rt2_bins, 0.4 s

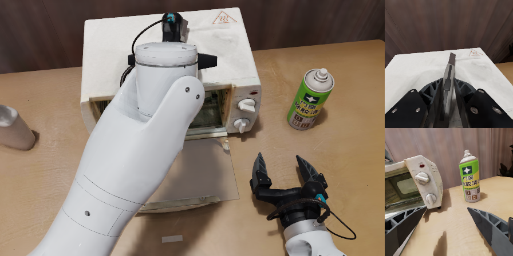R 479 -199 69, 99 1 -17, -4 -96 -27, 87. L 650 1 235, 79 -8 -61, -11 -99 -1, 24. Camera 176 18 745, 51 -6 -86, -11 -99 0

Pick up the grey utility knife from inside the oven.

0 128 128 128 128 128 128 2 133 130 123 128 128 177 255
